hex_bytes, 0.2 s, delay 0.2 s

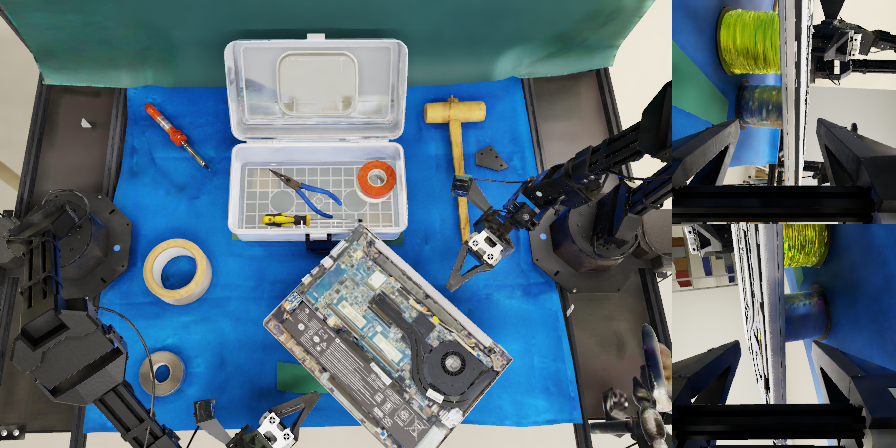R 202 901 209, -68 30 -67, 22 96 20, 52. L -32 915 24, 71 15 69, 12 -99 9, 53. Camera 1001, 1 94 33, 100 -1 0

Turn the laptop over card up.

80080D8017D78037E42828037F98018008008002A4
